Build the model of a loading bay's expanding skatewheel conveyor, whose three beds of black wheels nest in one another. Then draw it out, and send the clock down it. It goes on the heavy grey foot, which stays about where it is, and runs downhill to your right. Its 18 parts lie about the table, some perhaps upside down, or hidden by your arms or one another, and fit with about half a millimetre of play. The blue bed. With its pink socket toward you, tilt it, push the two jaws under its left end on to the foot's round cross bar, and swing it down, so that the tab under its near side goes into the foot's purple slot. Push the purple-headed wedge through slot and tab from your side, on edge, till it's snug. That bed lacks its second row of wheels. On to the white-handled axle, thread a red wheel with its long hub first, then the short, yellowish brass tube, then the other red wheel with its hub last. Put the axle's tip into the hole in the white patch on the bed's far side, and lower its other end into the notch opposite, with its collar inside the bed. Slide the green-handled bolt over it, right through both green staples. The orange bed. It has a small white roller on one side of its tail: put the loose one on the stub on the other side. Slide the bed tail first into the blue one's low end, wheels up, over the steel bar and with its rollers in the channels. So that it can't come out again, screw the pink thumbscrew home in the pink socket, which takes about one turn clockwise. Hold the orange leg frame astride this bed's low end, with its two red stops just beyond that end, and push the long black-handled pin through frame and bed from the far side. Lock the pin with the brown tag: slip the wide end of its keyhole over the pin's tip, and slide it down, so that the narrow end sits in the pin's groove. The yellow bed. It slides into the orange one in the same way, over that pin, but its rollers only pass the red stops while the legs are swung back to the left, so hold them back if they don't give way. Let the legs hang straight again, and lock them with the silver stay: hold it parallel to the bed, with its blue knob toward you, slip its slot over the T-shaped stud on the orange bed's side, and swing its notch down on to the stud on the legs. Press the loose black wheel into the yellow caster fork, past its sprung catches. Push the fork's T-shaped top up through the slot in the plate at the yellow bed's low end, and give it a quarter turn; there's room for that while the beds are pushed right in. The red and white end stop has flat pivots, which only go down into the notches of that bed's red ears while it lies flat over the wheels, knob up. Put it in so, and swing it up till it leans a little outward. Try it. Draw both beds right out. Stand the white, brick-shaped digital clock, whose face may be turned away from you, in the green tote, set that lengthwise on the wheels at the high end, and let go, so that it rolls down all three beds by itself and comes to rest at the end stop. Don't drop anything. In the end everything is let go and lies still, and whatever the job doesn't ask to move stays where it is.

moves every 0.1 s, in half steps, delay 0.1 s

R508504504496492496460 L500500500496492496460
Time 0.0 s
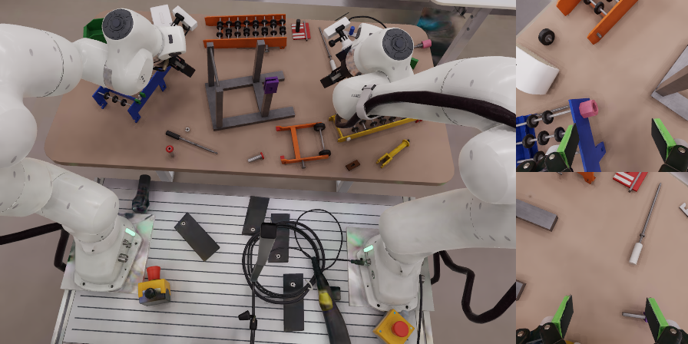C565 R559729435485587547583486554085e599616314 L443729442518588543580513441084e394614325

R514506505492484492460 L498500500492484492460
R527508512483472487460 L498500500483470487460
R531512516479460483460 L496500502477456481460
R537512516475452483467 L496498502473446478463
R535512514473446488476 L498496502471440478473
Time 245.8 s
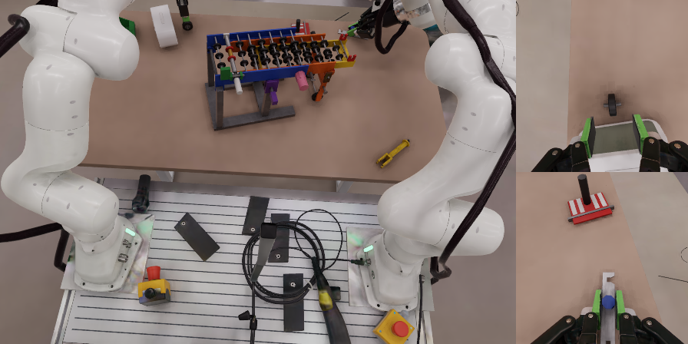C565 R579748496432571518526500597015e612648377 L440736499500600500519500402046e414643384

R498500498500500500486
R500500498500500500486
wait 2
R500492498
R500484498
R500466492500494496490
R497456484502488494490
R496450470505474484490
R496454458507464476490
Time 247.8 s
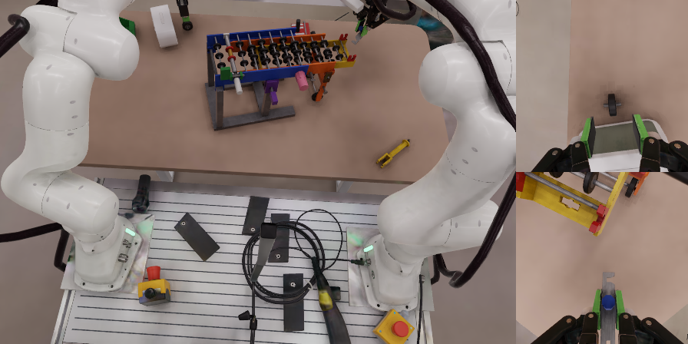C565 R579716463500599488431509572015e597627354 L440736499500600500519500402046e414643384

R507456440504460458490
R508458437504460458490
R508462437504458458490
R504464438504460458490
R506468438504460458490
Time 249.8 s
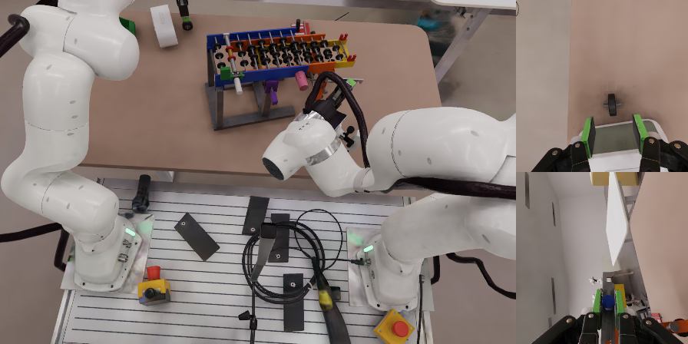C565 R561709410559513580484599496014e591617305 L440736499500600500519500402046e414643384

R466518508504490492490
R473512514502496496490
R483502515
R489502511
R496500506
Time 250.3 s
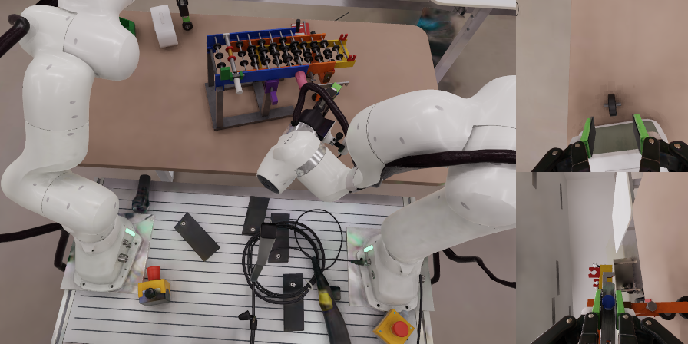C565 R554713411554508584490599497014e585617316 L440736499500600500519500402046e414643384

hold
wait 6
R496500504
R495498510500498498490
R493498514
R493500514498498498490
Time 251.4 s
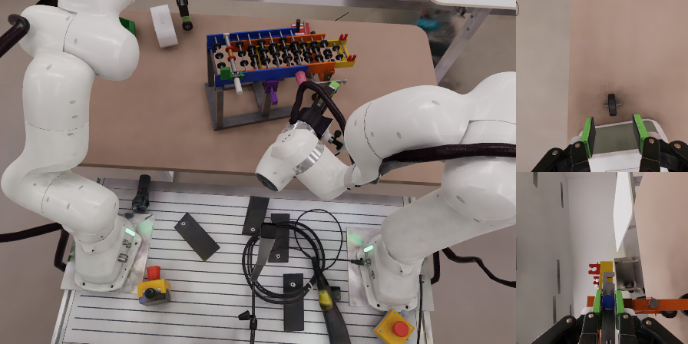C565 R553713413553507584491600498014e584617318 L440736499500600500519500402046e414643384

R494500508
hold
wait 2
R500500502
R500500506
R498500508
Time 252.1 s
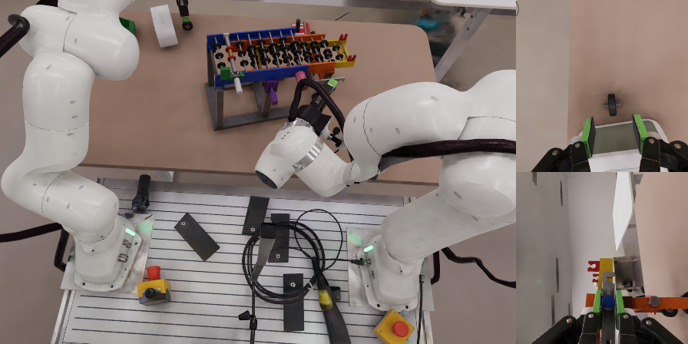C565 R552713415553507585491600497014e584617319 L440736499500600500519500402046e414643384

R499500510
R497500512
R497502512
R497502510
R498500508
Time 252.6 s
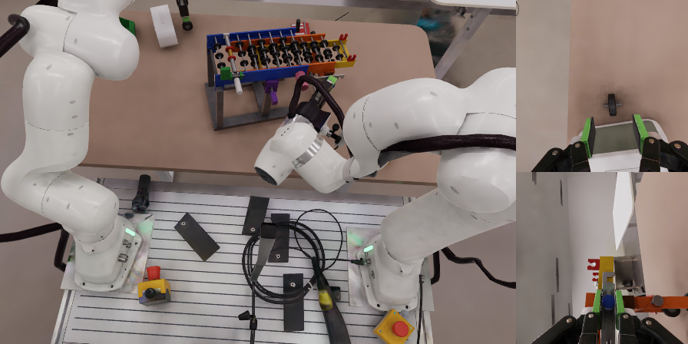C565 R552713417553507585491600497014e584618320 L440736499500600500519500402046e414643384

hold
hold
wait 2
R498506500497500510490
R498510500495500520490
R496514498492500529490
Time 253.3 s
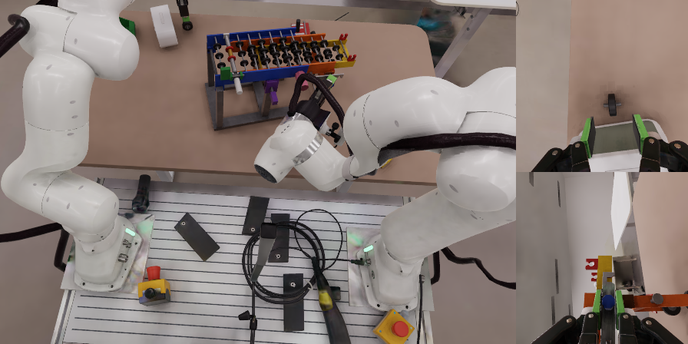C565 R551714418552512584484599495014e584617320 L440736499500600500519500402046e414643384

R500500500500500500490
R500500500500500500490
R498504500502502506490
R498502500496500506490
hold
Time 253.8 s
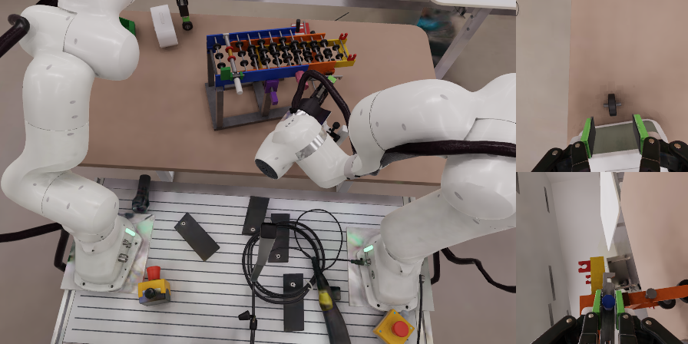C565 R551715418552516584479598494014e586617317 L440736499500600500519500402046e414643384

hold
hold
R500502496498500504490
R500504494494502508490
R498510494491500521490
R494514496490500531490
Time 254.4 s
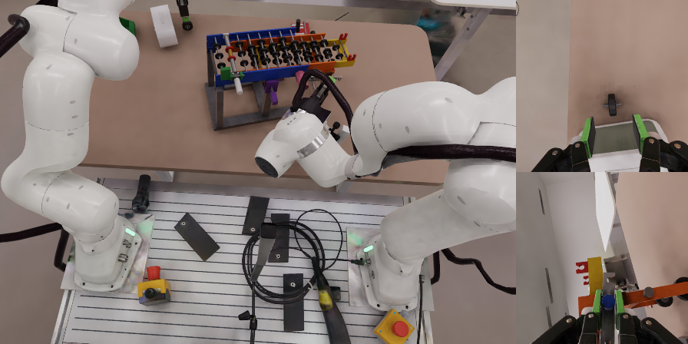C565 R551716418552521583473596492014e587617315 L440736499500600500519500402046e414643384

R496508498493498520490
R496508496495500518490
R494512496496502528490
R496508496495500522490
R496508496495498520490
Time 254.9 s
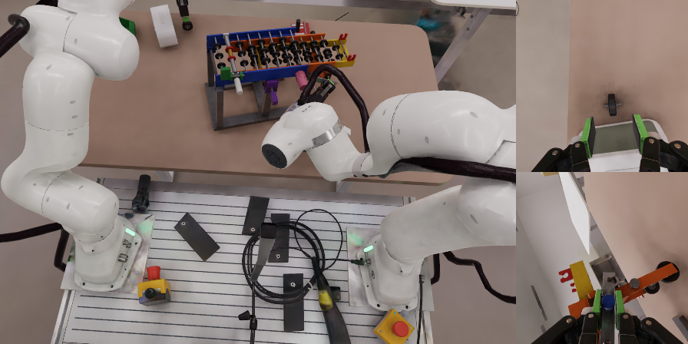C565 R550718417545537581452586487014e591616307 L440736499500600500519500402046e414643384

R492510496494500528490
R494508498493498522490
R496504496495498516490
R496506496497502516490
R496504498497500512490
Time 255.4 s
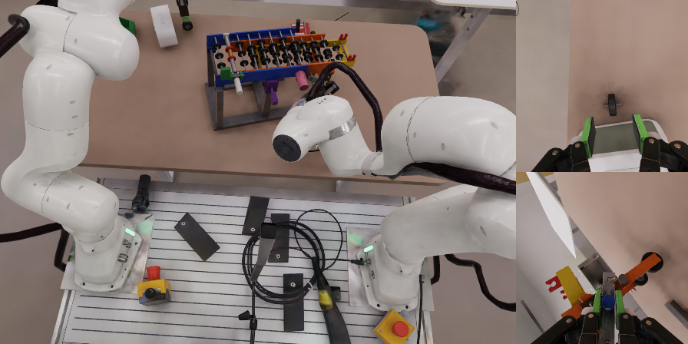C565 R548721417536549580436575483014e595617302 L440736499500600500519500402046e414643384

hold
hold
hold
R500502498498502506490
R498506498497502512490
R496508496495500518490
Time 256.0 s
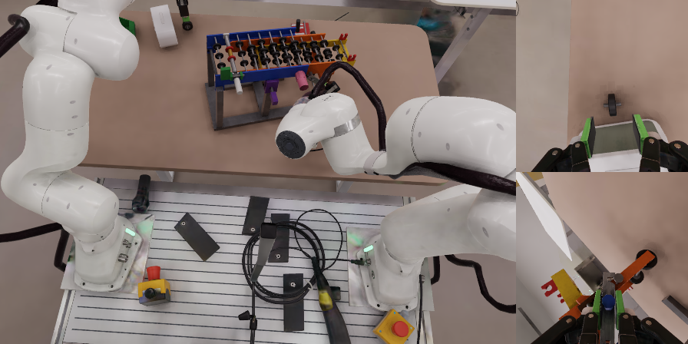C565 R548721417533552579431570482014e596617301 L440736499500600500519500402046e414643384

R494508496495500522490
R494506496495500518490
R496504498495500514490
R498502498496500508490
hold
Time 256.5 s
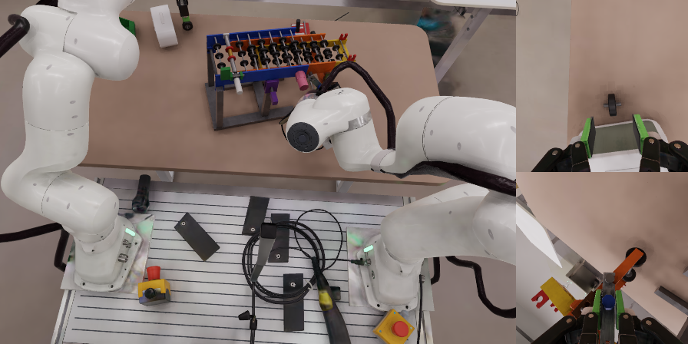C565 R546723416524560576421558480014e598617299 L440736499500600500519500402046e414643384

hold
hold
hold
R500500500500502500516
R500500498500502500516
R500500500500500500516
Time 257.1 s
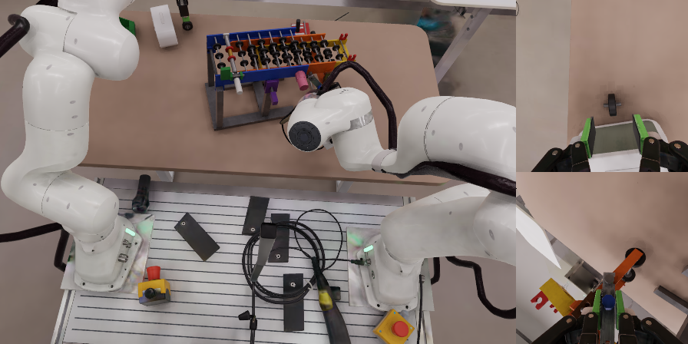C565 R546723416524560576421557480022e599617298 L440736499500600500519500402046e414643384

R500500500500500500509
R500496496
R497492490
R495482474500504502500
R496478464502508504500
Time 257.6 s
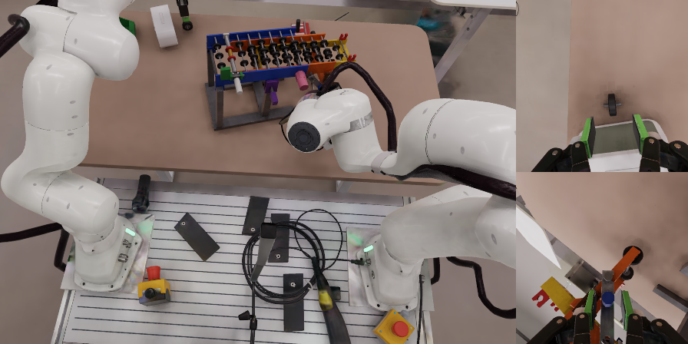C565 R545722415524560576420557480031e600618297 L440736499500600500519500402046e414643384

R501478452503520516500
R509486449505530526500
R517494451506542536500
R525502452508552542500
R530504460508556544500
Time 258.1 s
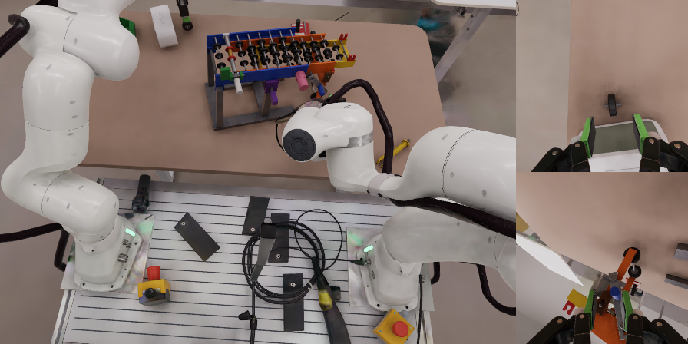C565 R548718402531564570406532512031e606621286 L440736499500600500519500402046e414643384

R532504464510556543500
R534506472510556541500
R539508476510558541500
R539508482510560541500e509508485
R539508486510558539500e509508487
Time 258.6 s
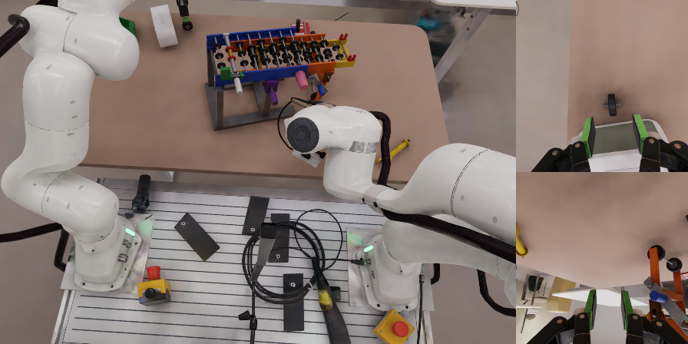C565 R558720395539572557423492563031e608624279 L440736499500600500519500402046e414643384

R541510490510558537500
R541510490510560537500
R544510493510562535500
R542512494510562535500
R542512496510562533500
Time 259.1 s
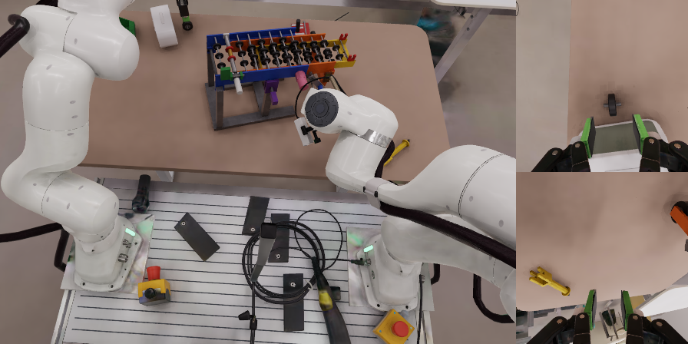C565 R569722392541582541478465591031e608626275 L440736499500600500519500402046e414643384

R540512496508562532500
R540512496508564530500
R540510496508564528500
R540510496508566528500
R540510494506566528500
